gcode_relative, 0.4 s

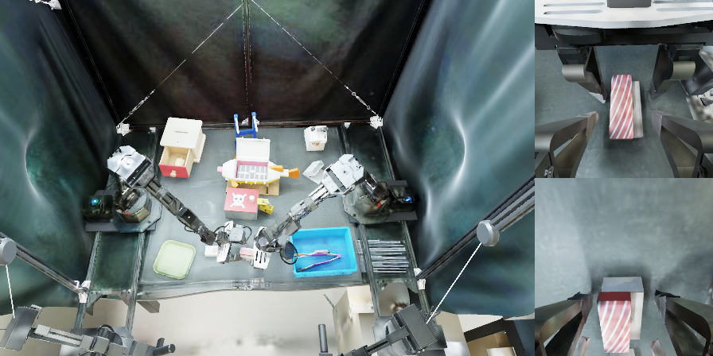R -211 -6 16, 3 21 -98, -98 18 1, 58. L -199 32 40, -13 -71 -69, -98 18 -1, 58. Camera -690 -14 1340, 53 -3 -85, -4 -100 1

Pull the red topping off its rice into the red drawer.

T1 G91 G1 X-0.1 Y-0.2 Z0.0 A0.0 B0.0 C0.0 S54.7
T2 G91 G1 X0.1 Y-0.1 Z0.1 A0.0 B0.0 C0.0 S53.8
